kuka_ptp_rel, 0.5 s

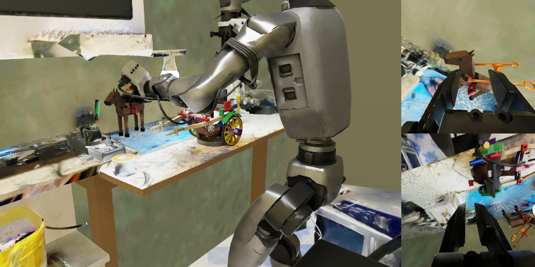R joints -145 -49 118 -6 39 -20 70, 233 -41 234, -3 -1 -100, 27 96 -2, 14. L joints -37 49 -32 5 -86 -10 32, 424 191 141, 98 3 -20, 14 -83 53, 45. Camera -363 749 302, 64 -71 -29, -74 -67 0

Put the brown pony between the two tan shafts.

R: GRIP(13.7)
L: PTP_REL {A1 0.58, A2 0.07, A3 0.15, A4 0.50, A5 0.18, A6 -0.55, A7 -0.49}
L: GRIP(45.5)
